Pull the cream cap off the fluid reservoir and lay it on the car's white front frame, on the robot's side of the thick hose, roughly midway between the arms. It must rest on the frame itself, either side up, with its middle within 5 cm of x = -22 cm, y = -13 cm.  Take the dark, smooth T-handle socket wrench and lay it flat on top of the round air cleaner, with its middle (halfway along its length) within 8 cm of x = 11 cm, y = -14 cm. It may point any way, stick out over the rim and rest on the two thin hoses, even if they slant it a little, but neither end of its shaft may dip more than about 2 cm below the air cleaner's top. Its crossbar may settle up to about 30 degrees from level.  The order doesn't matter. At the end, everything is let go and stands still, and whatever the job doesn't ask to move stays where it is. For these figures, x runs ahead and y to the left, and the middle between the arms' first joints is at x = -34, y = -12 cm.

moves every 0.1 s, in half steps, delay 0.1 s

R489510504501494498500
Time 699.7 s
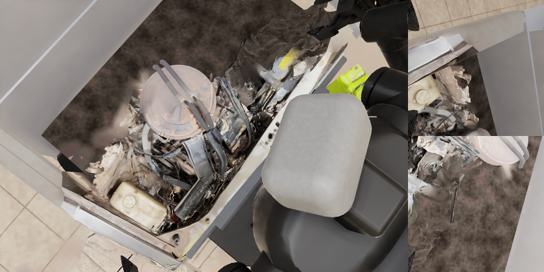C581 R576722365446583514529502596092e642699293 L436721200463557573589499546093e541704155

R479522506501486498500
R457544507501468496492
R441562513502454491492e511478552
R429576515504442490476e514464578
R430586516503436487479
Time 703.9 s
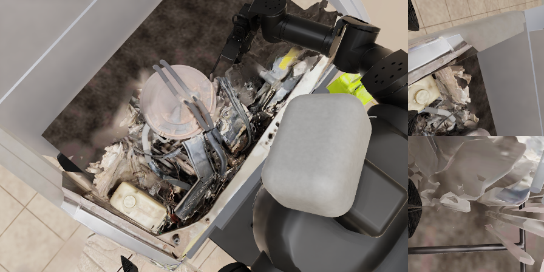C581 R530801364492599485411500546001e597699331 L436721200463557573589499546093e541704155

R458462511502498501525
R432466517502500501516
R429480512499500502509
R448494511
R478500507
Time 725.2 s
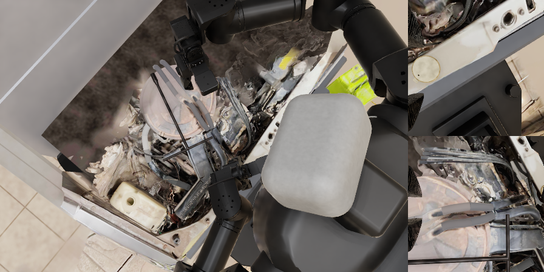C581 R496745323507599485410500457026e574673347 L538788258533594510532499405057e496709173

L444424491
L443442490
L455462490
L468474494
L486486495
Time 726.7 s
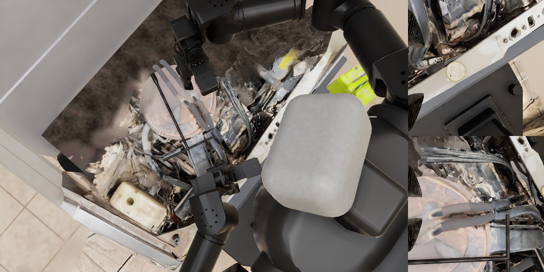C581 R496745323507599485410500457026e574673347 L526772255532594511532500405057e487703167

hold
hold
hold
hold
hold
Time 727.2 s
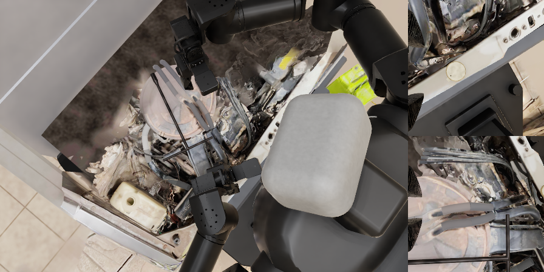C581 R496745323507599485410500457026e574673347 L526772255532594511532500405057e487703167

done
